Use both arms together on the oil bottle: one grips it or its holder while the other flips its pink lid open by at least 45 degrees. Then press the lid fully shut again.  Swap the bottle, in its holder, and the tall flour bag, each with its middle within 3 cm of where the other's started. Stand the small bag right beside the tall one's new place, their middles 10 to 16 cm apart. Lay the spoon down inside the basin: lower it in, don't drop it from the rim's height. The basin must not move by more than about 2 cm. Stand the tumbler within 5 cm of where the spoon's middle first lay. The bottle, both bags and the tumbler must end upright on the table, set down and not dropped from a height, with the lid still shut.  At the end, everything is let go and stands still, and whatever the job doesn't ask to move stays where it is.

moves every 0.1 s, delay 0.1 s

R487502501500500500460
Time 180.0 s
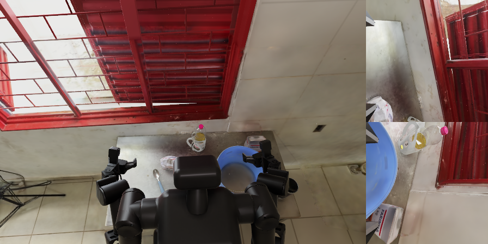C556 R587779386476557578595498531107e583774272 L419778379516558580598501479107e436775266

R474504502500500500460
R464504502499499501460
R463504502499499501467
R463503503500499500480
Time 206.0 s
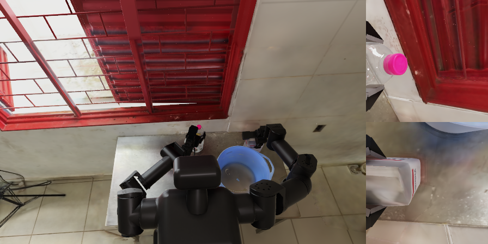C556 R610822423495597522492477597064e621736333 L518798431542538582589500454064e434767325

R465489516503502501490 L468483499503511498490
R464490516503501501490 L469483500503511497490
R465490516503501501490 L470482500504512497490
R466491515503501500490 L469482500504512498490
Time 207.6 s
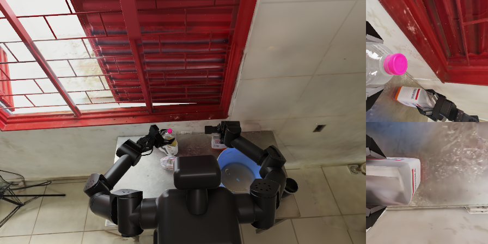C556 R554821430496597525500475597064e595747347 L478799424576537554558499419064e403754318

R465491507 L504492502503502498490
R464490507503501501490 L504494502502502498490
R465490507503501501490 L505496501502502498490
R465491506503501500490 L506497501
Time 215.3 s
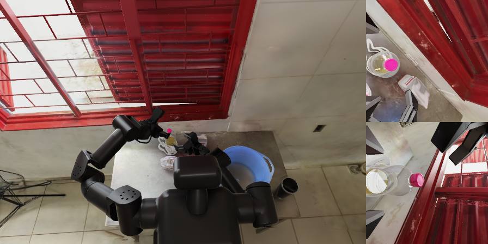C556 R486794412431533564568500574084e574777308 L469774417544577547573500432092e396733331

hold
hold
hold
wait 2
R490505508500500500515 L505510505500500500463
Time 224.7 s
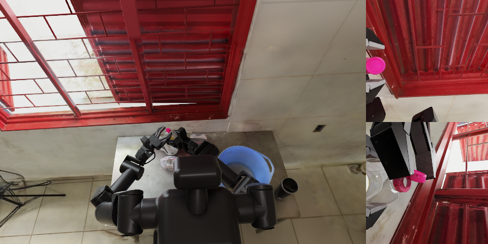C556 R472801424431534564568500573065e570771328 L474782423567488573574501432049e408763309

R498500499
hold
L499497498497500503500
L497496496493500506500
L494495493491501509500
L493495492490501511500
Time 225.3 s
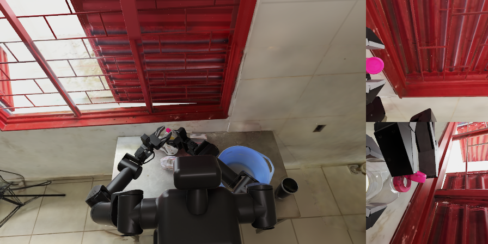C556 R471801424431534564568500573065e570770328 L473782421568500574574499432049e402758307

L493492492491501511500
L493491492491501510500
L494492494492500509500
L495491496493500508500
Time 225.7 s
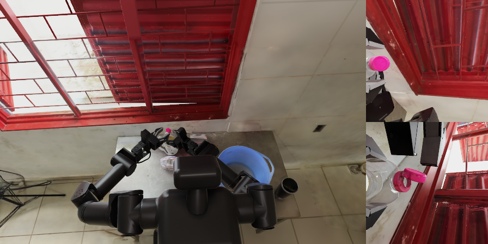C556 R471801424431534564568500573065e570770328 L470780418566521572574500432049e393749306

L497493498497501504500
L498494501
hold
hold
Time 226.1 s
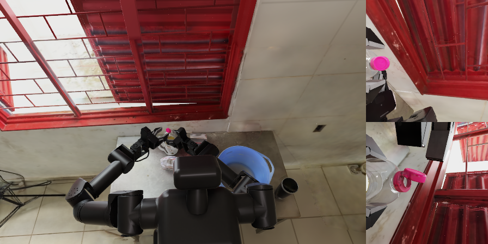C556 R471801424431534564568500573065e569770328 L470779418566526571573500432049e390745307

hold
L502499503496500504460
L504499505492500508460
L506494506493500508463
L507494507494500507482
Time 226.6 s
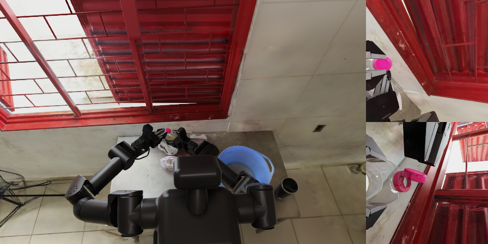C556 R471801424431534564568500573065e569770328 L470780419562540567574500432002e390743311

L510495508497501504500
L511495509
L509501508
L509503508
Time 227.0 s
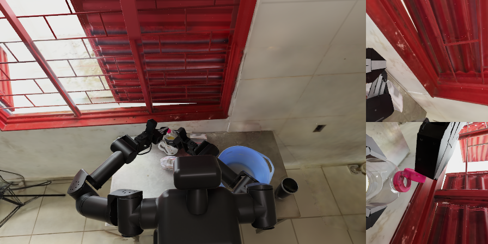C556 R471801424431534564568500573065e569770328 L473779422562542567573501432000e392743315

L508505507
L507505505
L504504503
L503504501
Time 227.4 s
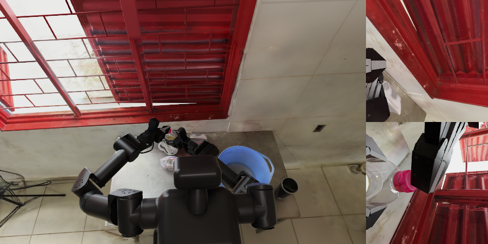C556 R471801424431534564568500573065e569770328 L476780425562542566573501432000e394745317

L502505501
L502506500
L501508499
L501510499
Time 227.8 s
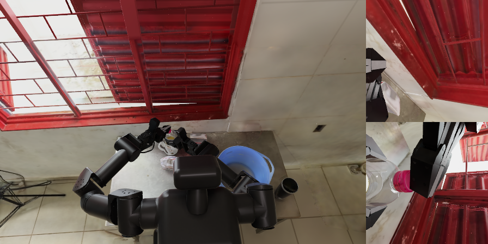C556 R471801424431534564568500573065e569770328 L476781426562541567573501432000e395746317

L500510498
L500510497
L500510496
L500509496
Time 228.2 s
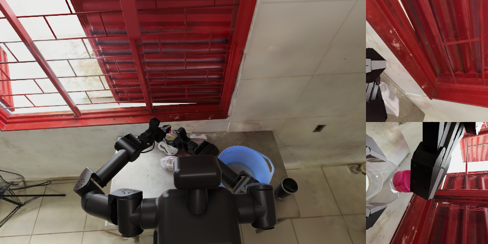C556 R471802424431534564568500573065e569770328 L476781426562540567573501432000e394745317

L500509496
L500510496
L500509497
L500509497
L499509497
L499509496
L499509496
L499509497
L499509497
L499509496
L493499489497500501540
L486488483497500502540
L478487479497500503540
Re507495507 L476486478498500503540
R501486500e512493510 L475490476497499504540
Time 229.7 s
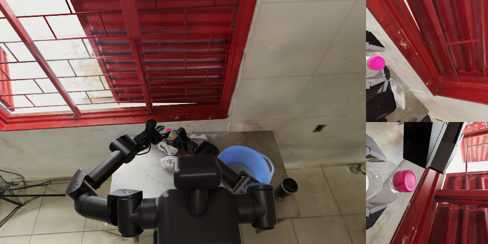C556 R471801423431533564568501573065e570770329 L469778417561546564573499432054e389739312

R503472501 L476490476497500504540
R505459504 L486494485499501504537
R506452506503502502490 L495499494500502504523
R509454506503503501490 L502502496500503503511
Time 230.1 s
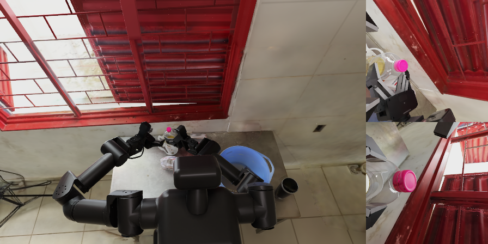C556 R473792423432536564568500573065e574768331 L463776411559552562572501431105e383732307

R509456504502503501490 L502501496501503504500e501503500
R509455504502503502490 L503502496501503504500
R509454505502503502490 L504502495500504504500
R509455504502502502490e509490512 L503503495500504505500
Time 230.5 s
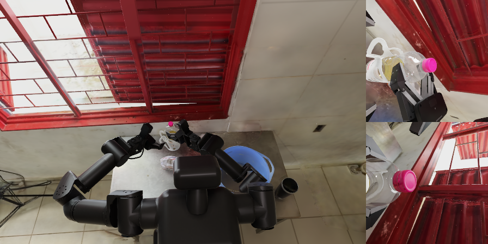C556 R477776423434536566571501571065e577766334 L463779408557557559569506427106e384733307

R509454504503502502490e509489513 L504501496501504504500
R513456505503503501490 L504502496501504504500
R514457504502503501490 L504503496501504505500
R519460504502503501490 L504502495500504505500
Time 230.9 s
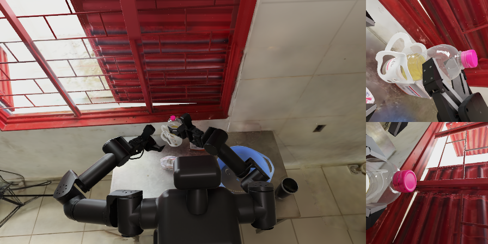C556 R481764423436536567573501569065e580764336 L464781407556560557565511424106e384733308

R523461504503503501490 L504501495500504504500
R528468503503504501490 L504501496501504504500
R531473503502504501490 L504502496501504505500
R534482502502503501490 L505502496501504505500
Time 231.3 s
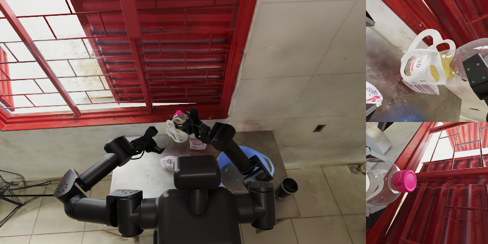C556 R491754424438536570575500566065e584762337 L464784405554565553560515421106e384732309

R536486502502503501490 L505502496501504504500
R537491501501503501490 L504502495500505504500
R536493501501503501490 L503503495500505505500
R537494502502503501490 L504502496501504505500
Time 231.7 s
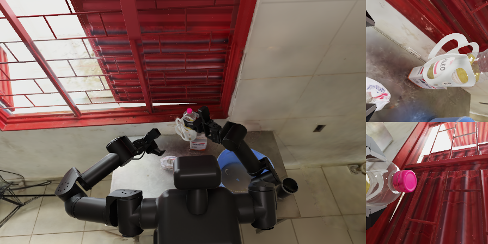C556 R506752424441536572577500563065e593761333 L465786403552569550554519418106e385732310

R536493501502503501490 L505502496501504504500
R537494501501503500490 L504502496501504504500
R536493501501503501490 L504502495500504505500
R537492502502503501490 L504502495500504505500
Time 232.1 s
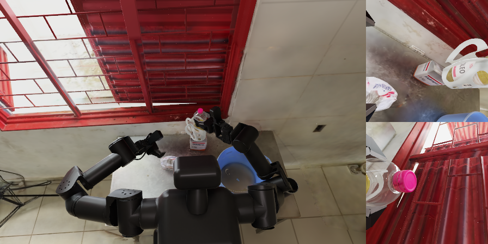C556 R520752425443535574579501561065e602760327 L465789400549573547548522415106e385733312

R536493501502503500490 L505501496501504504500
R536494501502503500490e515497484 L504502496501504504500
R536493501501503501490e514497483 L504503495500505505500
R537494501501503501490 L504503495500505505500
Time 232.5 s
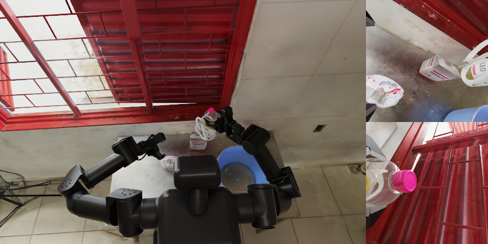C556 R535752425445535576581501558065e610758321 L466791398546577544541525412106e386733313

R537494501502503500490 L505502496501504504500
R537495501502503500490 L504502496501504504500
R536495501501503500490 L504503495500504505500
R537494502501504500490 L504503496500504505500
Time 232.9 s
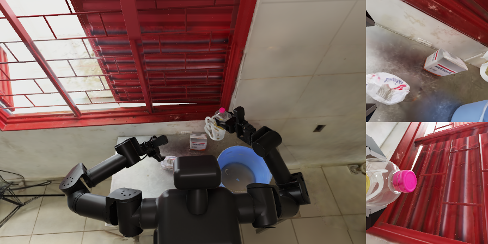C556 R549752425448535577583500556065e616755314 L466794396542581541535528410106e387733315

R537493502502503501490 L506502496501505504500
R537494502502503501490e509495485 L504502496501504504500
R538495502501504500490e507496487 L504503495500504505500
R537495501501503500490 L504502495500504505500
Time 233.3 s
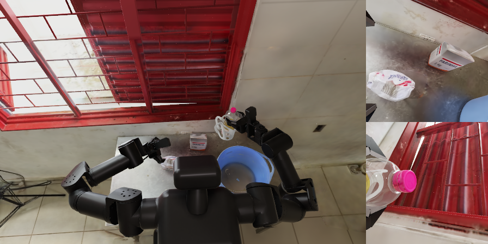C556 R564752425450535579585501553065e621752308 L467796394538584539528530409106e388733317

R537496502501503500490 L505502496501505504500
R536501502501504500490 L504503496501505504500
R535503502502503500490 L504503495500504505500
R533508501502503500490 L504502495500504505500
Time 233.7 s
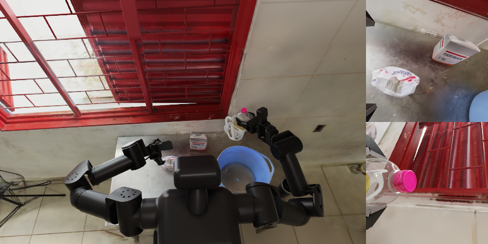C556 R578755426453535581586501551065e623751302 L467799392534587537520531407106e389733319

R532511502501504500490 L506502496501504504500
R528516501501503501490 L504503496501504504500
R526517502502503501490e496506491 L504503495500505505500
R524521502501503501490 L504503496500505505500
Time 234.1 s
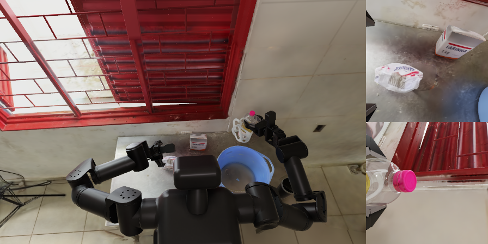C556 R590763426456535583588500547065e624751298 L468801390529589535513532406106e390733322

R521521502501503501490 L505502496501504504500
R520522503502503500490 L504503495501504505500
R519523502 L504503495500504505500
R519523502501502501490 L505503496500505504500
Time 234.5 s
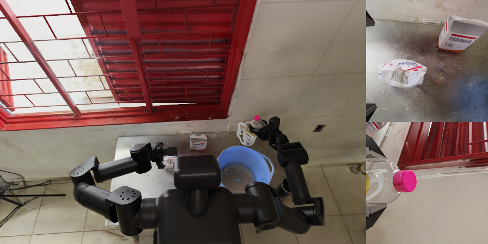C556 R600776426459535584590500544065e621754295 L468804388523591533504533406106e392733325

R520522503501503501490 L504503496500505504500
R520522503502503501490 L503503496500504505500
R520521504502503501490 L503503496501504505500
R519520504502503500490 L505503496501504504500
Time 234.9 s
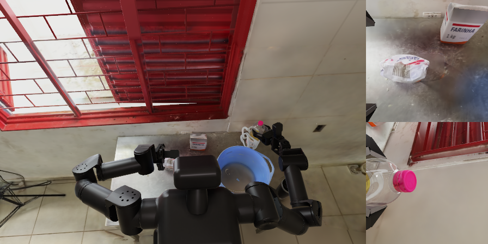C556 R607788426461536585591501541065e619756295 L469806386519593532498533406106e393732328

R517516505502503500490e491508507 L504503496500504504500
R512508505e493507506 L504501498500503503500
R508504506503502501490 L503500499500502502500
R508502507503501500490 L503500499501502502500
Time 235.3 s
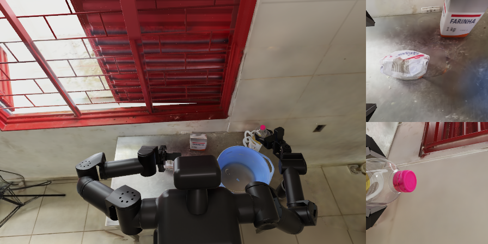C556 R613796426464536586592500539065e616759296 L469807385516594530492532405106e395732330

R506505505 L502500499
R505501506503501501490 L503499498500502501500
R503498506503501501490 L502499500
R502497506 L503499500e502503500
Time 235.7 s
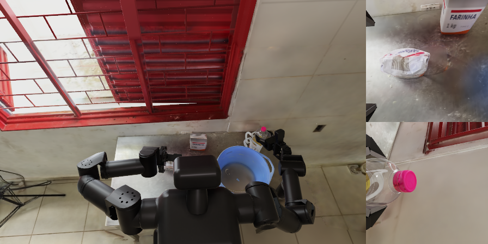C556 R614801425463536586592501539065e615760297 L470808384514594530490532406106e396732331

R501495506 L502499500501501501500
R501495506 L502500499
R501496505 L503500499500502501500
R501498505 L503499500
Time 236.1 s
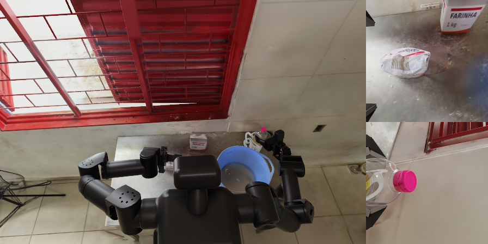C556 R614802426463535586592501539065e614761298 L470809384513594530489532406106e396733331

R501500504 L502499500
R501500503 L501498501
R501499503 L501498501
R501499502 L501498501
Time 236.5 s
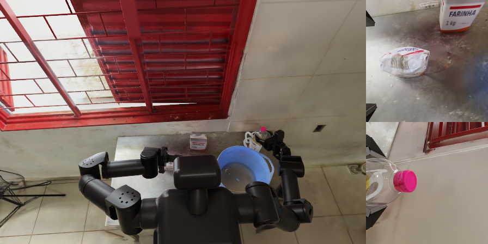C556 R614802427463534587592500539065e614761299 L470809384512595530488532406106e396732332

R501499502 L501498501
R501499502 L501499501
R501499502 L501499500
R501500502
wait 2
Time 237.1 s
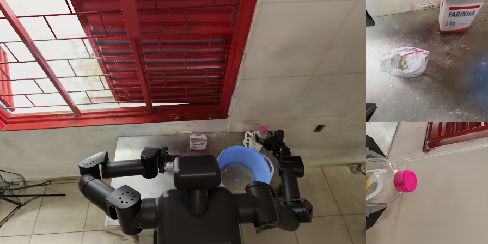C556 R614802427464534587592500539065e614761299 L470808384513594530488532406106e396732332

hold
hold
R501500500500500500540 L504511506500503500500
R501500500500500500540 L508523512500506500500
R500499500500500500536 L507531513499504501500
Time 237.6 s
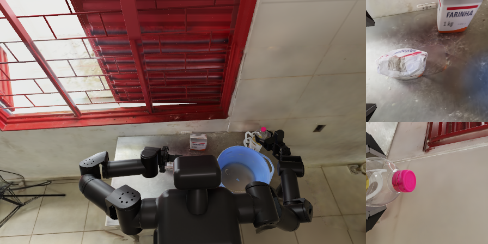C556 R615802427464534587592500538089e614761299 L472812386515594531484533407106e398734333

R499498500500500500517 L506533511499503501500
R504492488500500500505 L506531507
R509488476 L504529505
R513488470 L504525504
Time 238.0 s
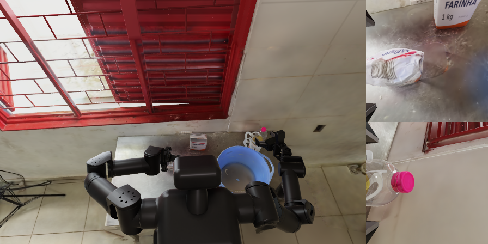C556 R616799423464533587592500538106e616760294 L474824391515594530481533407106e402737335

R512489468 L503521503
R511491467497501499500 L502518502
R511493466495501498500 L502517502
R511494465493501497500 L502513500
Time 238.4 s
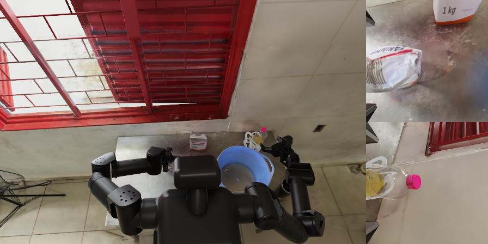C556 R621795410465537586593501537106e619755282 L475830393515594530481532407106e405741336

R511496465492502497500 L502509499
R510496465493502498500e499489471 L501507499
R510496465493502498500e497490472 L501507500
R511496465493503498500 L501507500
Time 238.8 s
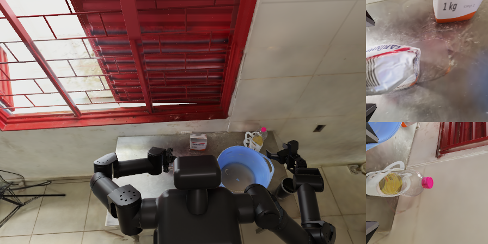C556 R626793396469547583594501534106e621749271 L475833394515594530481532407106e407742336

R510496465492502498500 L501507499
R510499465492502498500 L501507499e503507497
R510499466493502497500 L501507499
R510501465492502498500 L502507499
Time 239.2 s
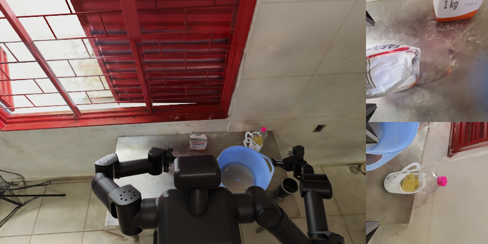C556 R631792383474557578595501531106e620744261 L475835394514594530481532407106e407743336

R510501465492502498500 L502506500
R510501465493503498500e491490479 L501504500
R510503465493503498500e490491480 L501503499
R511503465492502498500 L501502499
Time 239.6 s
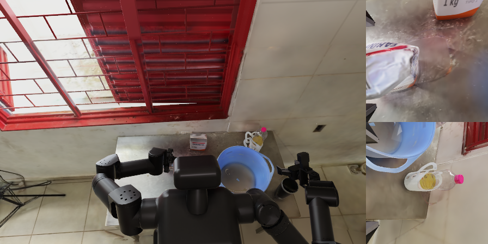C556 R635793369478566572596501528106e618739253 L476836395514594530481532407106e408744336

R511504465492502498500 L501501498
R511505465493502497500
R510506465492502497500
R505503479495502499500
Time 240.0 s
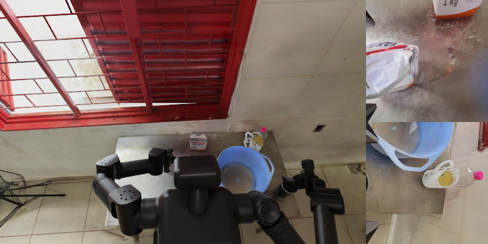C556 R640795355483574565597501525106e616734246 L476836394515594529481532407106e408744336

R504503483496501499500e494497492
R505504480496501499500
R506503479496502499500
R504501487497501499500
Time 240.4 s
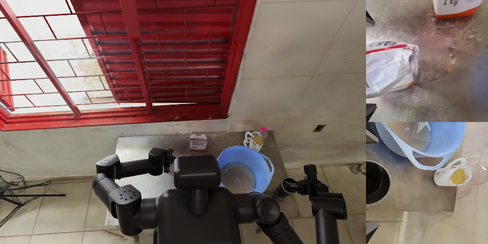C556 R642797348485578561597500523106e614732243 L476836394514594529481532407106e408744336

R503501490
R502502490498500499500
R503502489497501499500
R503501491
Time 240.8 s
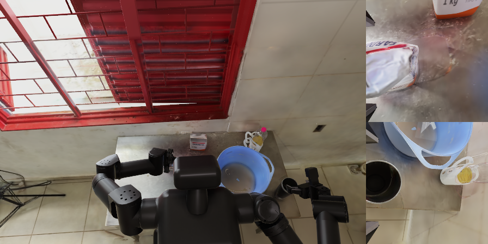C556 R644797344486580559597500523106e613730241 L476836394515594529481532407106e408744336

R502501493498501500500
R502501493
R501500495
R501500494499500499500
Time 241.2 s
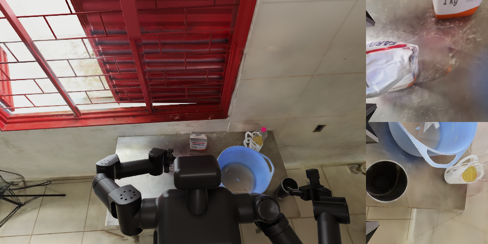C556 R644798342487581557598500522106e613729240 L476836394515594529481532407106e408744336

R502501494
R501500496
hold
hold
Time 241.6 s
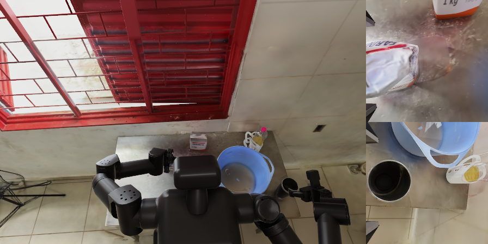C556 R645798340488581557598499522106e613728240 L476836394515594529481532407106e408744336

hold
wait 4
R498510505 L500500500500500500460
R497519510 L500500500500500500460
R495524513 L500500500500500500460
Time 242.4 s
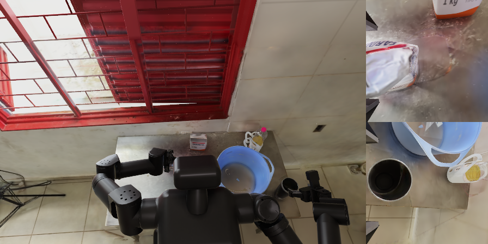C556 R645802342488582557598499522106e613730241 L476837394515595529481531407079e408744336

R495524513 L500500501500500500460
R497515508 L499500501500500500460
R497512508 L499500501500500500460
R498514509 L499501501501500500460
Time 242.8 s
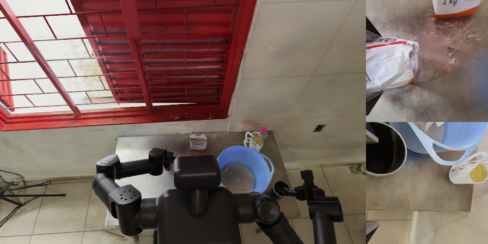C556 R643810345488582557598499522106e615734244 L476836394515595529481532407074e408744336

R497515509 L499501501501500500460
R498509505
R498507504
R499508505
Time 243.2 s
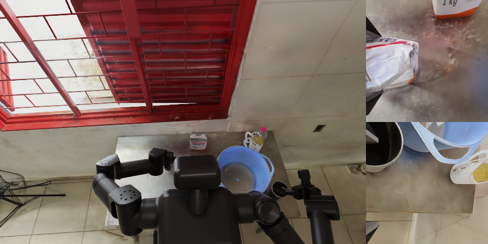C556 R643813347488581557598499522106e615736246 L476836394515594529481532407074e408744336

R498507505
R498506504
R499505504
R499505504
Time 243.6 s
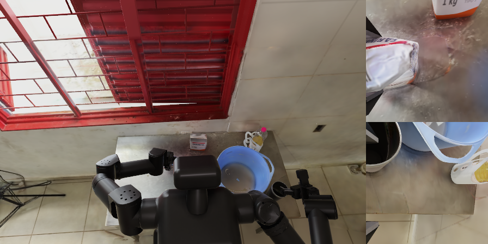C556 R642816348488582557598500522106e615737248 L476836394515594529481532407074e408745336

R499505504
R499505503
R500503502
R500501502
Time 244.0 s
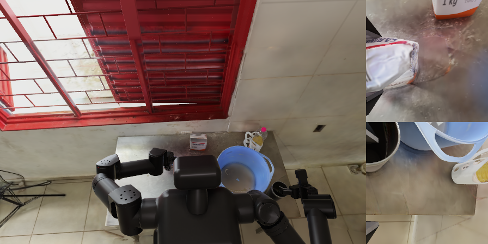C556 R642818349488581557598500522106e616738248 L476836394515594529481532407074e408744335

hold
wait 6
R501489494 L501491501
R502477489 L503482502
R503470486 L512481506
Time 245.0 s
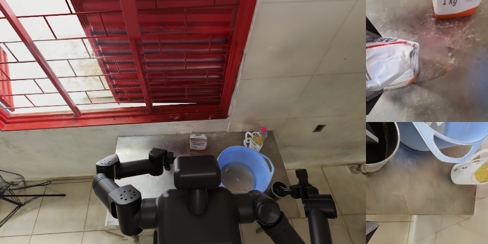C556 R642813348487581557598500522106e615736247 L476834393514595529481531407073e409744336

R503470485 L518484510501500500460
R502471485 L524490510501500499460
R501471484 L525494511501500499460
R489482486 L524496511
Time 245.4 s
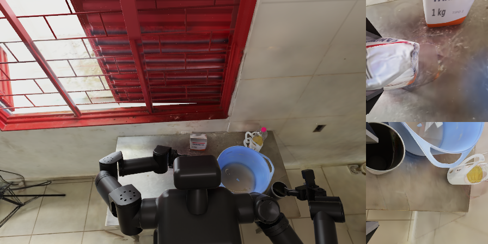C556 R643801342487581557598500522106e612731241 L484831396514595529481531407072e414744340

R478492487 L524496511
R470500489 L524496511
R468505491e480504488 L524496511
R474514498e487510495 L525498511
